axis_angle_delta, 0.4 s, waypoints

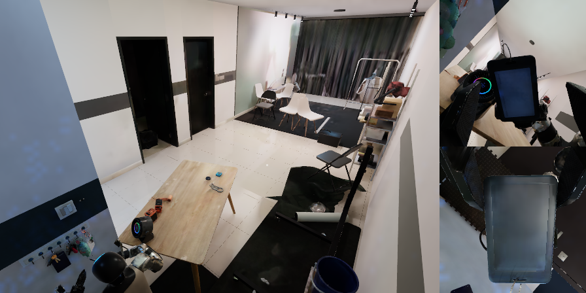R 267 -67 167, 47 88 8, -66 28 70, 68. L 304 31 188, 28 -78 56, -76 18 63, 79. Camera -707 241 1369, 44 -76 -47, -86 -50 0

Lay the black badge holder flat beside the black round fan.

right position: -3.0 -4.3 -0.6; rotation: -0.59 -0.11 -0.80 12.0; gripper: 2.7
left position: 0.3 0.1 -0.7; rotation: 0.63 0.65 0.43 2.2; gripper: 8.0
